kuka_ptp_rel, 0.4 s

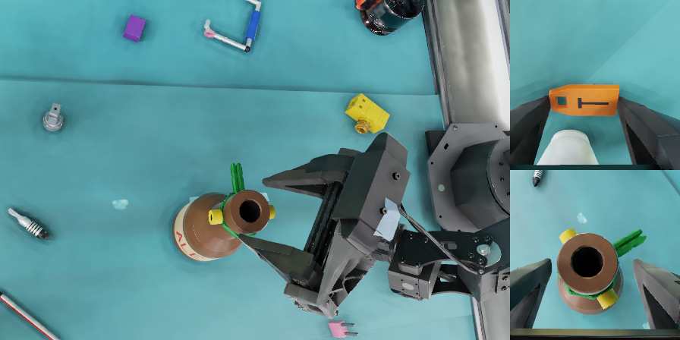R joints 18 0 23 -49 46 79, -44 -26 176, 35 62 -70, 87 -50 0, 56. L joints -61 -1 50 21 44 64, -189 308 13, 15 -19 -97, 79 61 1, 47. Camera -114 199 696, 19 -38 -90, -9 -92 37

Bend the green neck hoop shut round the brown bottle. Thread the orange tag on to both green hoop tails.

R: PTP_REL {A1 -0.83, A2 1.16, A3 -0.16, A4 -0.60, A5 -1.21, A6 0.35}
R: GRIP(57.0)
L: GRIP(2.4)
